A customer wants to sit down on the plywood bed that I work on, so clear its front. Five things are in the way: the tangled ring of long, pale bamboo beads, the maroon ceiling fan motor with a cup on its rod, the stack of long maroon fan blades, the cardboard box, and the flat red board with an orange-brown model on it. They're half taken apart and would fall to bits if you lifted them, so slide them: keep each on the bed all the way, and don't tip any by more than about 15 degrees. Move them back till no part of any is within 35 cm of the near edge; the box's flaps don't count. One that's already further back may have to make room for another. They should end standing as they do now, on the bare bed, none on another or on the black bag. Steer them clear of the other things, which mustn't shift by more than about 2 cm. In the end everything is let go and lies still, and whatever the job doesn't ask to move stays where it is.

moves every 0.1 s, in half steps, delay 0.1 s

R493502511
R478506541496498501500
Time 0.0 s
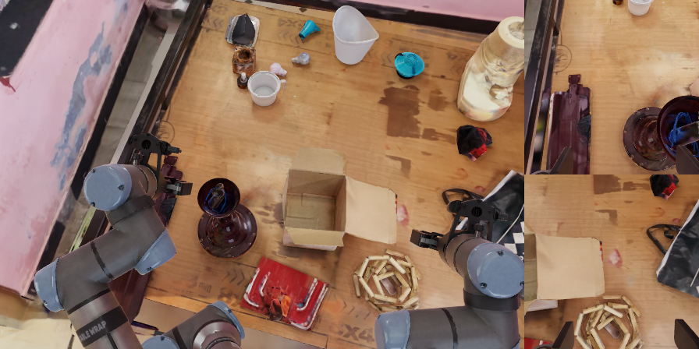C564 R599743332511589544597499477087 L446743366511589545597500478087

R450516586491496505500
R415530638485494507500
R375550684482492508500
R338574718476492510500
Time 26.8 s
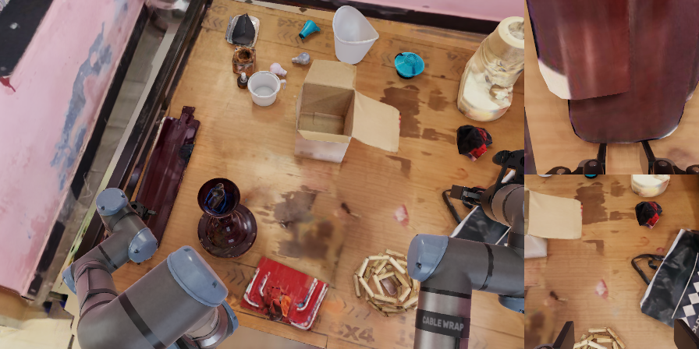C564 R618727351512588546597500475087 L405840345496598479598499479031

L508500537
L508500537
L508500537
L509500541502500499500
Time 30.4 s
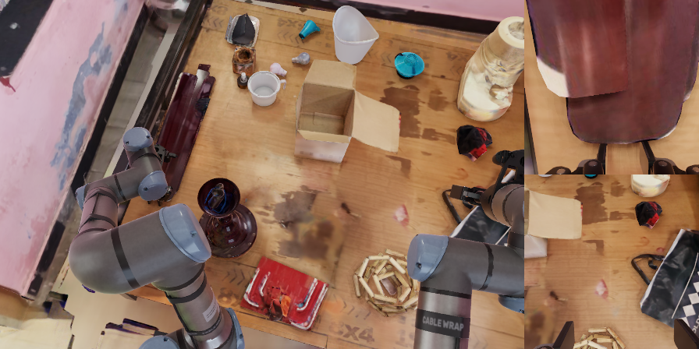C564 R618727351512588546597500475087 L415841392496599483598500478031

L508500537
L508502537
L509502539
L509502541
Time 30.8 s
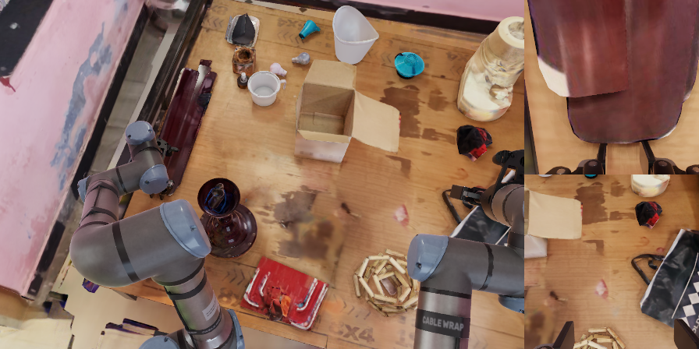C564 R618727351512588546597500475087 L417841397496599484598500478031

L511502545
L511500547
L511500547
L511500547
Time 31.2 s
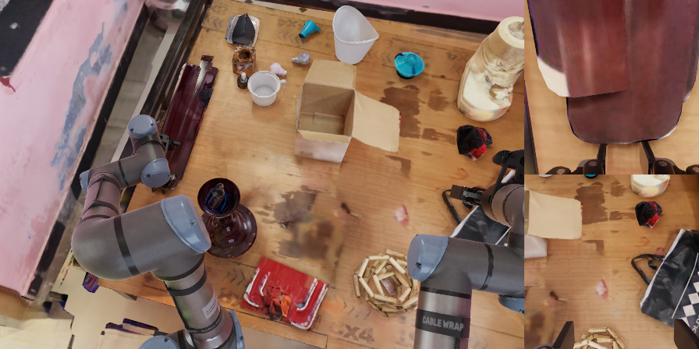C564 R618727351512588546597500475087 L418841403496599484598500478031

L509502541
L506502530
L504502518
L498496501504500499500
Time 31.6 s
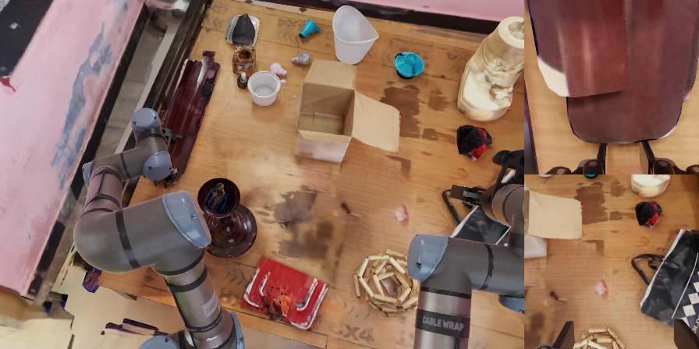C564 R618727351512588546597500475087 L419841408496599484598500478031

L496492489
L495492485
L496480482506500498540
L497472484508500498540
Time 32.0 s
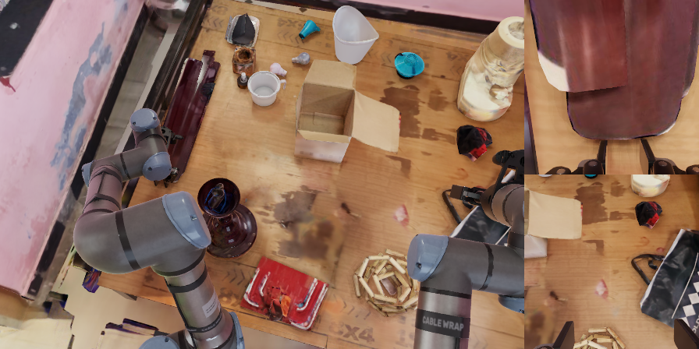C564 R618727351512588546597500475087 L419840408497599485598500478031

L499462485509500497540
L502456487510500499540
L502454487510500499540
L502452487510500499532
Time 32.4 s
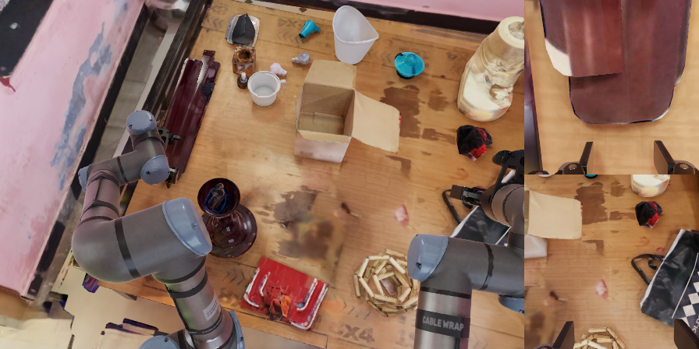C564 R618727351512588546597500475087 L419836406498599489598500478062

L502458487508500499518
L501470491506500498516
L500480494504500499510
L499490496
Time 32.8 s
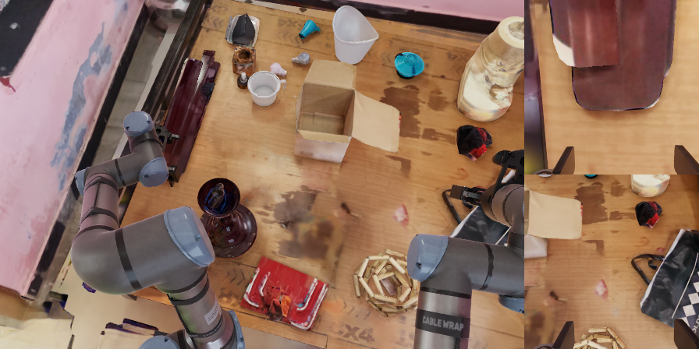C564 R618727351512588546597500475087 L420831405499600493598500478086

L499496496
L499498496
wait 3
L499494492
L505480475502498499500
L514460447506498500500
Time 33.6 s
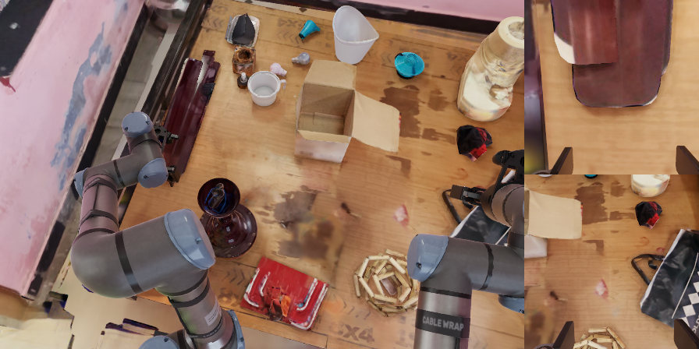C564 R618727351512588546597500475087 L420830404499600493598500478087

L526440413510494499500
L538424380514492498500
L551418348516490497500
L566422323520490496500
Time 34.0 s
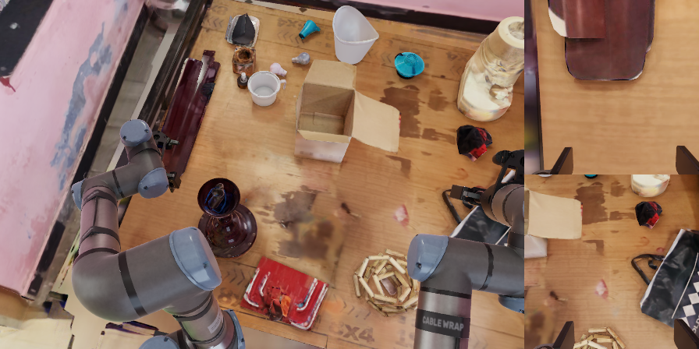C564 R618727351512588546597500475087 L422823395499600497598500480087

L576438302522488495500
L588460292522488497500
L593486295522488497500
L595514302522488497500
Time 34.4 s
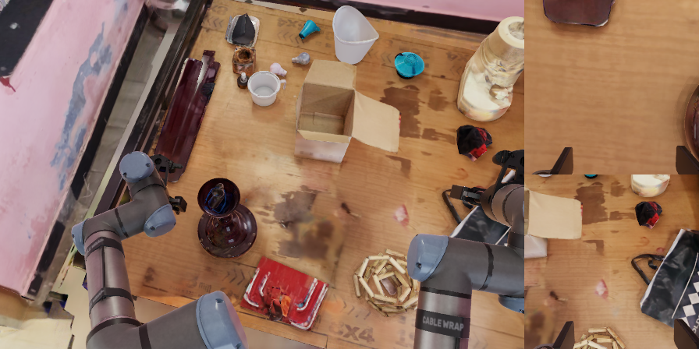C564 R618727351512588546597500475087 L431815372501600506599500484087

L592536320522488497500
L585554344520490498500
L573564371518490498500
L560562400514492498500
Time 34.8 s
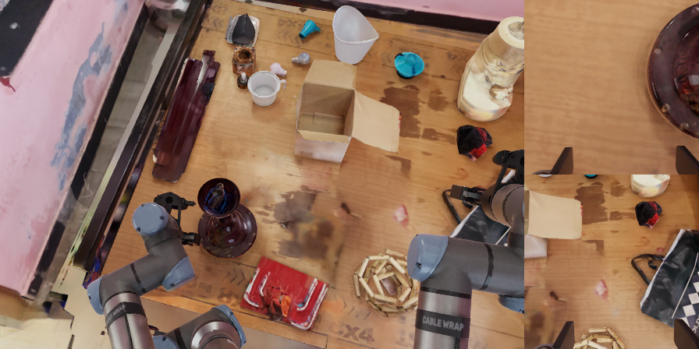C564 R618727351512588546597500475087 L442817350502599515599500489087

L544552429510494499500
L528536457508496498500
L517522475
L508512487
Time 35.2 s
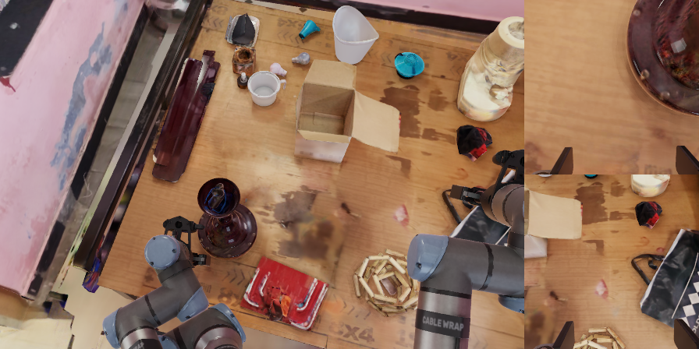C564 R618727351512588546597500475087 L448823340502598520600500492087

L504506494
L501504497
hold
hold
